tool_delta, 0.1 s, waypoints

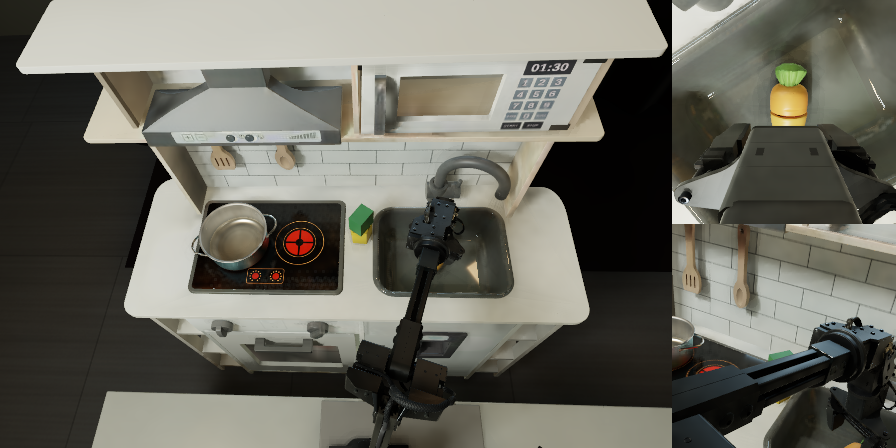R 126 722 353, 7 99 11, 84 0 -54, 50. Camera 797, -6 87 49, 100 7 0

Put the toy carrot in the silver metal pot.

R506503511500500502501
